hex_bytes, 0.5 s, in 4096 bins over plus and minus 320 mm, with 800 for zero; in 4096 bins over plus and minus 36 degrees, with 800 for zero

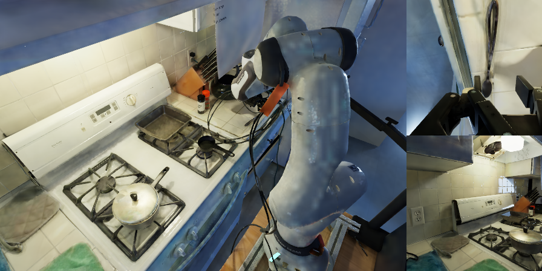R 277 684 957, 24 94 24, -71 0 70, 48. Camera 780, 0 68 73, 100 0 0

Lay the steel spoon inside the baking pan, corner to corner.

7FD7F791B8147F180A871
